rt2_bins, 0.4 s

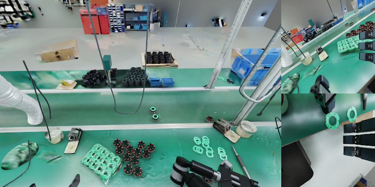R 220 -453 18, -10 4 -99, 88 46 -7, 56, tips -113 -59 135, -118 -123 137, -94 -143 136, -69 -160 129. L 218 409 141, 89 29 -35, 30 -95 -3, 114, tips -111 41 144, -161 174 130, -136 197 130, -109 215 122. Base. Camera 41 2 819, 75 0 -66, 0 -100 0

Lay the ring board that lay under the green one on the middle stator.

0 127 129 126 128 128 129 132 128 128 128 128 128 128 128 128 128 128 128 128 128 128 128 128 128 128 0 128 128 128 128 128 128 128 128 128 128 128 128 128 128 128
